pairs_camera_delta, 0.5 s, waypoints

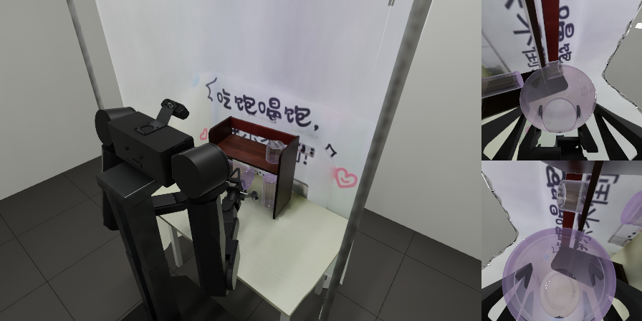R -3 69 1265, 27 -79 55, 25 61 76, 87. L -71 59 1288, 84 -53 15, -25 -60 -76, 100. Camera 1050, 0 -83 -56

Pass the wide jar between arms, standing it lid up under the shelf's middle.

R: position x=-1 y=+11 z=+8 rotation rx=-4.7 ry=+3.5 rz=-3.6 grip=-41 | L: position x=-61 y=+18 z=+8 rotation rx=+0.6 ry=-1.0 rz=+1.0 grip=+1
